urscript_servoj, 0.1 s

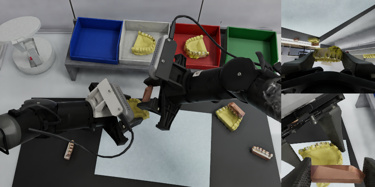R joints 33 91 -58 54 34 -86, 303 -12 213, 26 70 -66, 96 -28 8, 51. L joints -25 96 -43 81 -31 -57, 301 23 140, 33 -74 -58, 90 44 -5, 60. Camera 1 -1 770, 48 0 -88, -2 -100 -1
servoj([0.5845, 1.5884, -1.0186, 0.9452, 0.5848, -1.4978]) # right
rq_move(125) # right
servoj([-0.4375, 1.6738, -0.7514, 1.4122, -0.5399, -0.9938]) # left
rq_move(101) # left

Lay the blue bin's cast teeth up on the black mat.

servoj([0.6207, 1.6357, -1.0375, 0.9374, 0.5273, -1.4425]) # right
rq_move(152) # right
servoj([-0.2905, 1.7194, -0.6825, 1.3646, -0.5198, -0.8752]) # left
rq_move(137) # left
